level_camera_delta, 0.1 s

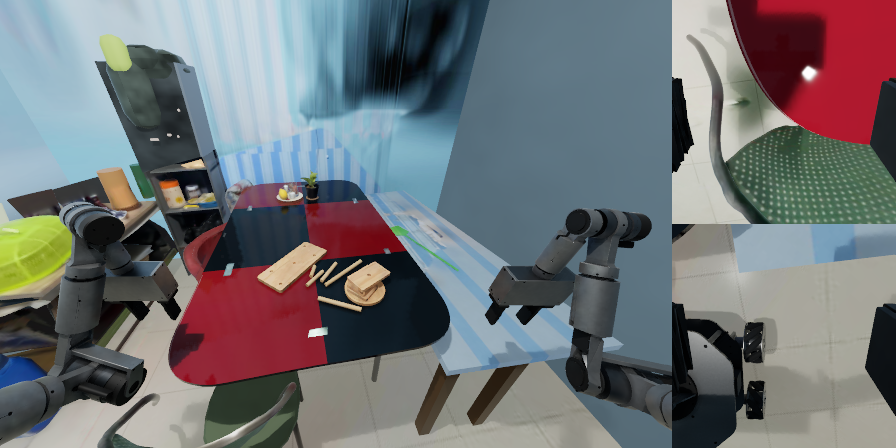R 440 491 380, -2 100 9, 100 2 1, 72. L -448 483 384, -1 99 11, 100 0 2, 72. Base. Camera 652, 0 50 87, 100 -1 0

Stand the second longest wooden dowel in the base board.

R500500500500500500500 L500500500500500500500 B509496502
